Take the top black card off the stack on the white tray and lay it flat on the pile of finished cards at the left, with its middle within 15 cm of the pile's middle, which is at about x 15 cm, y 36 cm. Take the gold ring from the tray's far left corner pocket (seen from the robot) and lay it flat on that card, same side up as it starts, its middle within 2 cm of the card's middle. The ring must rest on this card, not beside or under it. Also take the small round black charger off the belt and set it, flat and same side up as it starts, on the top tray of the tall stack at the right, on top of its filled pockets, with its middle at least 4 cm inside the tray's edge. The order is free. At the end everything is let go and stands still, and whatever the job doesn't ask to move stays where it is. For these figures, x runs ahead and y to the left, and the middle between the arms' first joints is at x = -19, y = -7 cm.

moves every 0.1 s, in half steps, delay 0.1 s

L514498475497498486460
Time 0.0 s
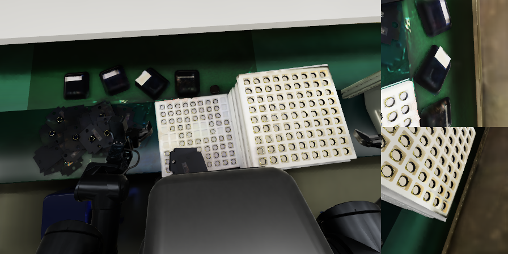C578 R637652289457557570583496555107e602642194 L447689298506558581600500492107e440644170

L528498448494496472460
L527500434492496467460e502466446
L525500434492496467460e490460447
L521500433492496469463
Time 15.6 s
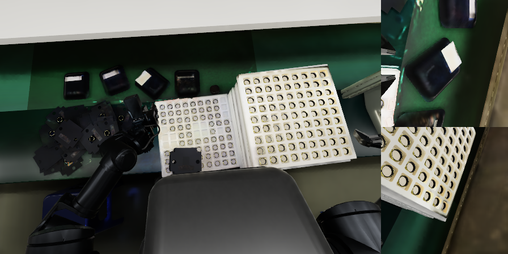C578 R637652289457557570583496555107e602642194 L458702314494570572597488520027e418646205

L541512523497508510500
L521506515500504506500
L517506511500504506500
L517512509500504506500
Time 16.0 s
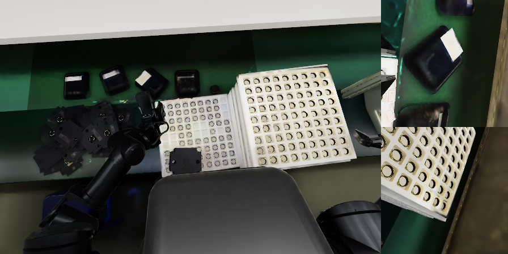C578 R637652289457557570583496555107e602642194 L463705317493570571599494516027e422648210

L519510511500504504500e521508511
L515508509500504504500
L513506509500502504500
L511508509500502504500
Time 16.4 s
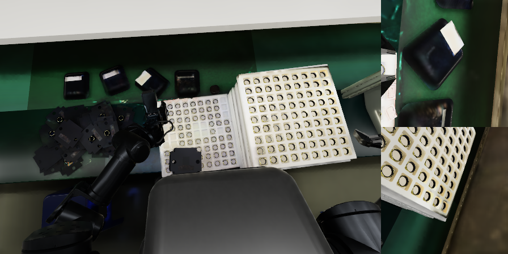C578 R637652289457557570583496555107e602642194 L466707319492570571599497514027e424649212

L514508507500502504500
L512506507500504504500
L508502505
L504500504
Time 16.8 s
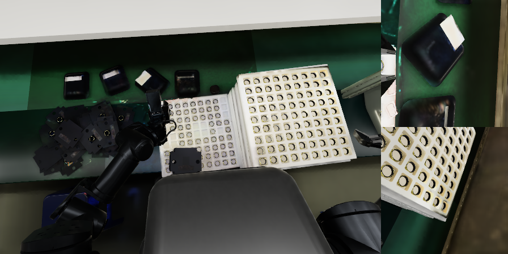C578 R637652289457557570583496555107e602642194 L468708320492570571599500512027e426650214

hold
hold
hold
hold
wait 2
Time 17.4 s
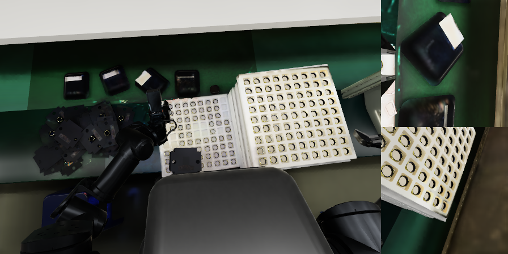C578 R637652289457557570583496555107e602642194 L468708320492570571599500512027e426650214

hold
L500506500500500500473
L500510500500500500473
L500516500500498500484
L500520500
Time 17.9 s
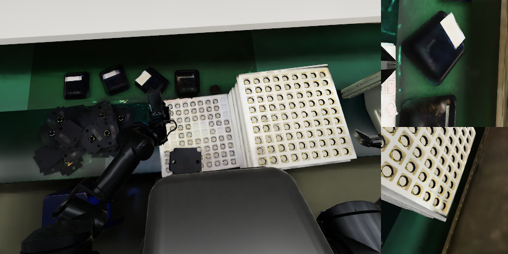C578 R637652289457557570583496555107e602642194 L468710320491570571599500512000e426650214

L502520498
L500516498
L500512500
L500512500
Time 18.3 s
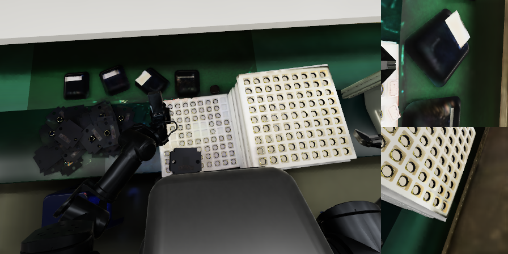C578 R637652289457557570583496555107e602642194 L468713320491570571599500512000e428650214

L500506500500500500515
L500502500500500500515
L500500498500500500513
L500502498500500500511
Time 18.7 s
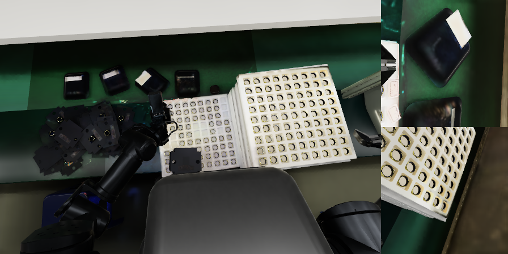C578 R637652289457557570583496555107e602642194 L468713320491570571599500512004e428651214

L500502498500500500511
L498504498498500500510
L498492498498500500510
L498480498498500500510
L498450500500500500509
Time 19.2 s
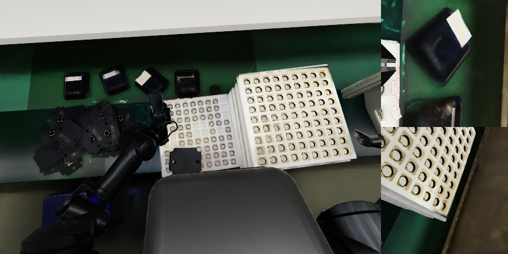C578 R637652289457557570583496555107e602642194 L469712320492571570599500512005e427650214

L496428504502500500509
L497450508504500500509
L496482506504498500509
L496496502500498500509
